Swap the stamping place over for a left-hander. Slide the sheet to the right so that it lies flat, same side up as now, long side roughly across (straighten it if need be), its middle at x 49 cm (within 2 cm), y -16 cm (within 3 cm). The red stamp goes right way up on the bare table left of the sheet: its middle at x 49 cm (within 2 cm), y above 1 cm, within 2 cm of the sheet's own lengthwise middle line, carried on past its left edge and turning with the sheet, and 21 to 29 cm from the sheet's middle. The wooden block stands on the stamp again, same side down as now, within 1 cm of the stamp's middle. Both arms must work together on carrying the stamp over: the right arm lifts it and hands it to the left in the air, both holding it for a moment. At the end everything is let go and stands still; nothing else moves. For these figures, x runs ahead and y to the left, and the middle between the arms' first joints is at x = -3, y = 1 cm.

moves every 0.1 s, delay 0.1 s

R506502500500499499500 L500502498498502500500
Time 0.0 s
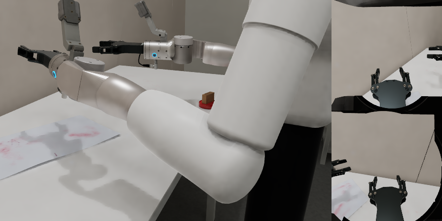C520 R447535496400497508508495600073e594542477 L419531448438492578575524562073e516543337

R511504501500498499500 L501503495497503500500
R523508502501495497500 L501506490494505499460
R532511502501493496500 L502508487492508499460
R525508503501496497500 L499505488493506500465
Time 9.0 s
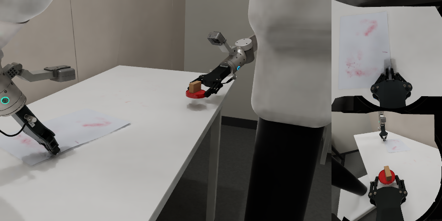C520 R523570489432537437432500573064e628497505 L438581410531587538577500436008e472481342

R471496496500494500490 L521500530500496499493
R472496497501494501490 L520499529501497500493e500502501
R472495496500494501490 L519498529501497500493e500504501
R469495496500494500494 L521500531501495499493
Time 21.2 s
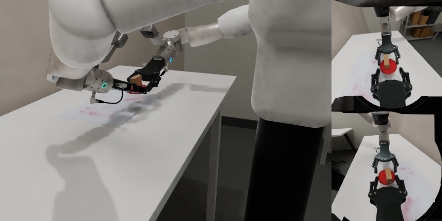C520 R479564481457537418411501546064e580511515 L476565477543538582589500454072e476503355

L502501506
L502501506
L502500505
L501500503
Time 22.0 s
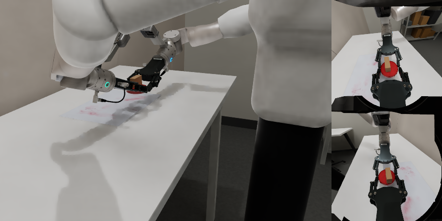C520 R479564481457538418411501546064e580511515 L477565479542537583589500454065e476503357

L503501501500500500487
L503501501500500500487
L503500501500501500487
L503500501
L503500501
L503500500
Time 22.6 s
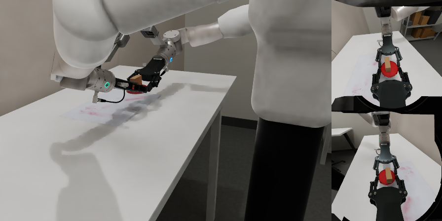C520 R479565481457538418411501546064e580511515 L477565479542537583589500454064e476503357

L503500500
L503500501
L503500501
L503500500
L503500500
L503500501
L503500501
L503500500
L503500500
L503500501
L503500501
L503500500
L503500500
L503500501
R500500499500500501514 L503500501
R500500499500500501510 L503500500
R500500499500500500508 L503500501
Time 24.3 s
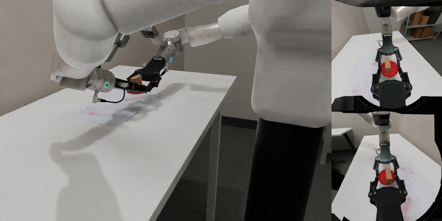C520 R479565481457538418411500547068e580511515 L477565479543537582589500454064e476503357

hold
hold
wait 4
R502500501 L498501497500498500490
R503500503 L494501494
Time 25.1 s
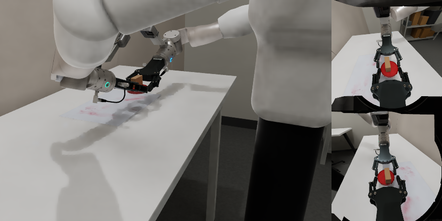C520 R478564481457537418412500547072e580511515 L477565479543537583589500454064e476503356

R506498510 L485504484499495500490
R509498518 L477505475500492500490
R511496525e504485508 L473506471500491500490
R511494526e504483509 L475506471500491500490
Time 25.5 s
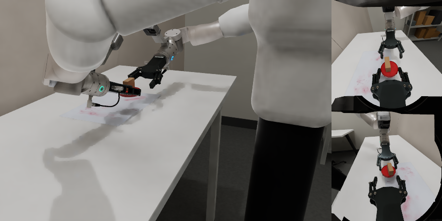C520 R480562484457536417411500546072e581510516 L471566473536537586592500461064e476503350

R512497525 L478504475500492500490
R511496522 L478504475499493500490
R510495522 L476504474500492500490
R508495520 L477504475500492500490e506503478
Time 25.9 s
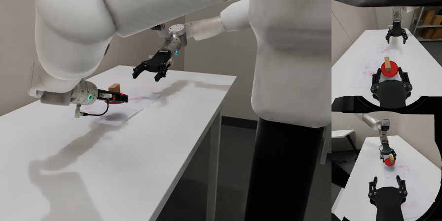C520 R484559491458536417411501546072e582506519 L462567463527537589596500471064e477503340

R507497516e501488506 L478506474500492500490
R506499513e500487506 L476504474500492500490
R505502512 L476504475500492500490
R504503509 L476503476500492500490
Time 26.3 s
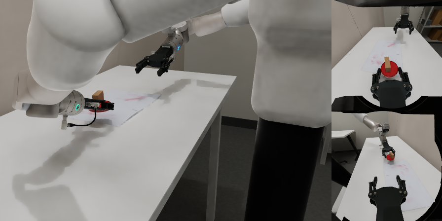C520 R486556495457536417411500546072e583502520 L452570452517537591598500481064e479503333

R503503507 L476505474500492500490
R503503506 L478505476500493500490
R503503506 L479508477500494500490
R503503505e499491504 L480509479500495500490
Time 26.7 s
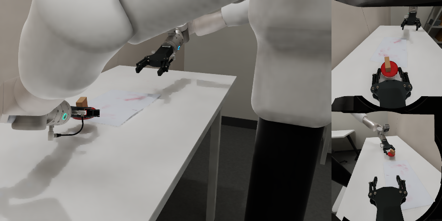C520 R486556495457536417411500546072e582502520 L444571443509537593600500491064e481503327

R503503505e498490504 L482509481499496500490
R504504506 L489505489
R503504505 L492505492e503506499
R502503505 L492508492
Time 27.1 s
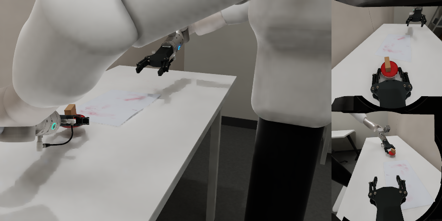C520 R486556495457536417411500546072e582500521 L439574438505538593600500494064e482504326

R502503505 L492509492
R502503505 L493507494
R502503505e498492503 L495504496
R502502505e498491503 L496505496
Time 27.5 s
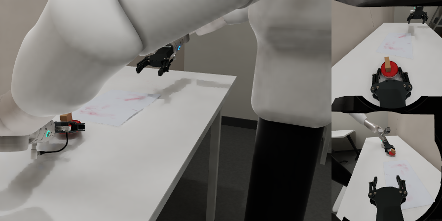C520 R486556495457536417411500546072e582499521 L437577435505538593600500495064e482506327

R502502504 L496505497
R501502503 L496507497
R500501503 L497504498
R500501502 L498503498
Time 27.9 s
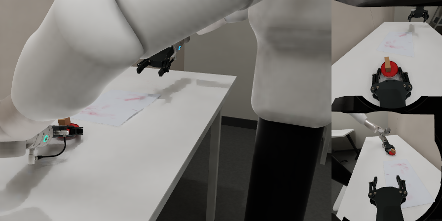C520 R487557496457537417411500546072e581497522 L436579434505538593600500495064e482507328

R501501502 L499502499
R501501502
R501501502e498495502
R501501502e498495502 L498500499
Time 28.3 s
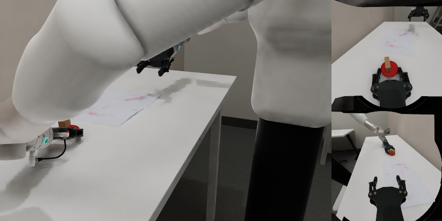C520 R486556496457537417411500546072e581497522 L436580434505537593600500495064e482508329

R501501503 L498500499
R501501502
R501501503
R501501502
R501501502
R501501502
R501501502
R501501502
R501501502
hold
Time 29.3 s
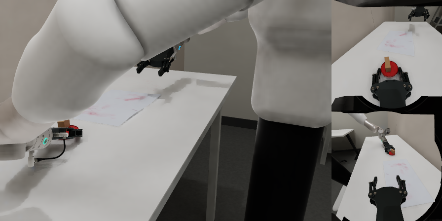C520 R486557496457537418411500546072e581496522 L435580434505538593600500495064e482508329

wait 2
L500500500500499500514
L500500500500499500509
L501500500500500500508
hold
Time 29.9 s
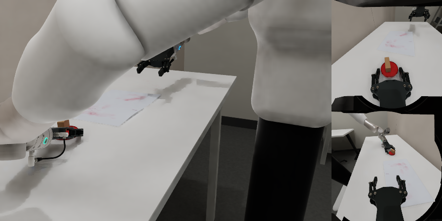C520 R487557497457537418411500546072e581496522 L435580434504537593600500496071e483508328

hold
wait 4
L500498500
L500496501
L499491504500499500470
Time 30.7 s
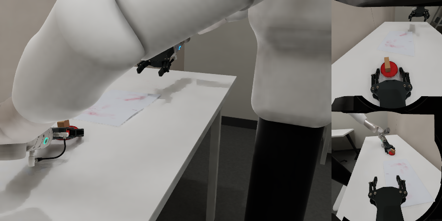C520 R487557497457537418411500546072e581496522 L435580434504537593600500496072e483507328

L498487506500498500470
L497489507501497501480
L496493508501496501480
L497496508500497500480
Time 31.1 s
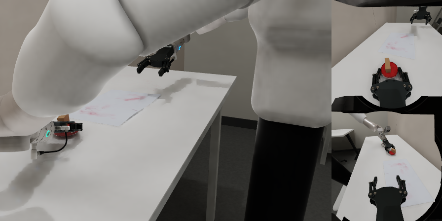C520 R487557497457537418411500546072e581496522 L435577436501537593600500499063e482506327

L499497506
L498496506500498500490
L497497507501497500490
L498497505
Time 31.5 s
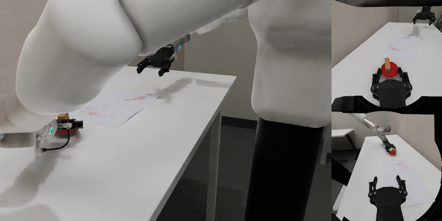C520 R487557497457537418411500546072e581496522 L434577438498538593600500502063e482506327

L499498502
hold
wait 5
L501500499
L501501497
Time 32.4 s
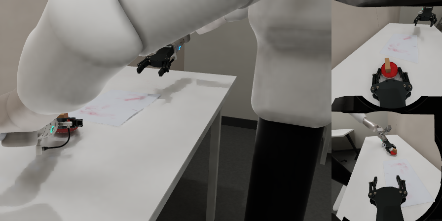C520 R487557497457537418411500546072e581496522 L434576439497537593600500503063e482506327

L502503492
L504505488
L504507489
L504508492
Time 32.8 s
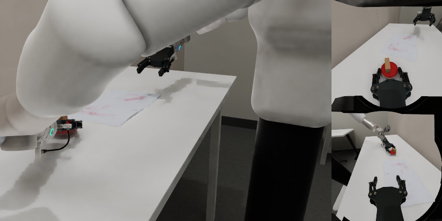C520 R487557497457537418411500546072e581496522 L434576436497536593600500504063e483506325

L503507495
L501506496
L501504498
L501503499
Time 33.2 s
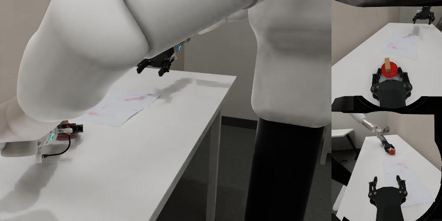C520 R487557497457537418411500546072e581496522 L435578434497536593600500504063e484506324

L501502500499500500514
L501502500499500500510
L502502499499500500508
L501502499
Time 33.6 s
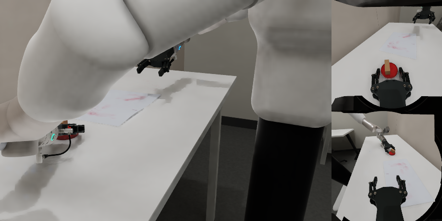C520 R487557497457537418411500546072e581496522 L435578435497537593600500504071e484507324

L500502499
hold
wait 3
L500499500
L500497500
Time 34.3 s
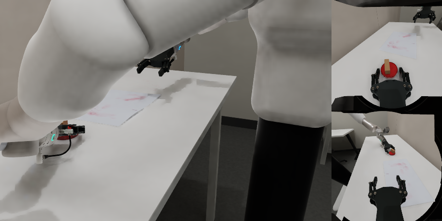C520 R487557497457537418411500546072e581496522 L435579434496537593600500504071e484506324

L500493503
L499492505500499500500
L497493507
L497496507501498500500
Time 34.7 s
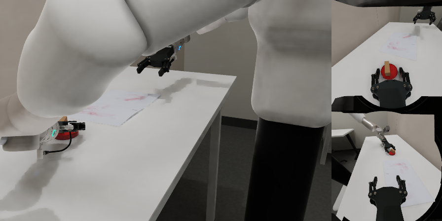C520 R487557497457537418411500546072e581496522 L435577436496538592600500504071e483506324

L496497507501497500500
L498498505
L500499505
L499499505500498500500
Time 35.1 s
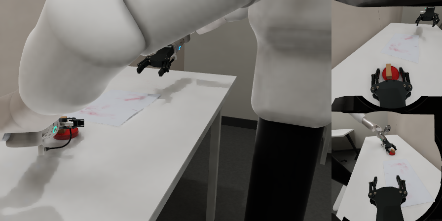C520 R487557497457537418411500546072e581496522 L434576438494537593600500507072e483506325

L498500503
L501499502
hold
hold
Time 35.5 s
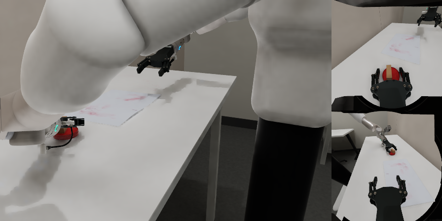C520 R487557497457537418411500546072e581496522 L434576439492537592600500509072e483506325

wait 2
L499500500500500500460
L499500499500500500460
L498501499500500500460
L499500500500500500467
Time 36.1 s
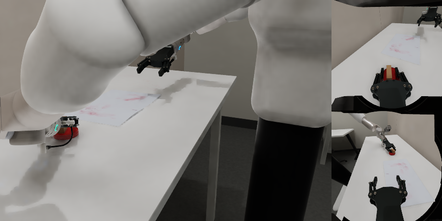C520 R487557497457537418411500546072e581496522 L433576439492537592600500509035e483506325

L499500500500500500479
L500500501500500500491
L500500500500500500492
L500500500500500500492
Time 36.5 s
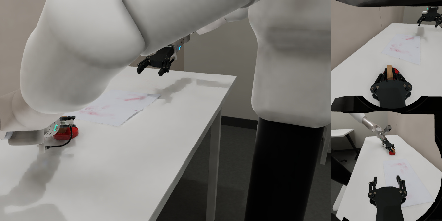C520 R487557497457537418411500546072e581496522 L433576439492537592600500509016e483506325

L500500500500501500492
hold
L500499500
L500497500
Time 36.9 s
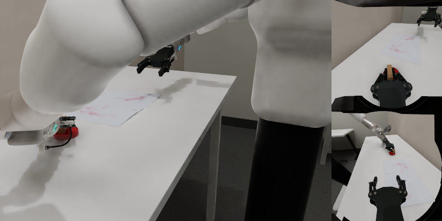C520 R487557497457537418411500546072e581496522 L433576439493537592600500508017e483506325

L502496498
L503496497
L503499496
L502502497
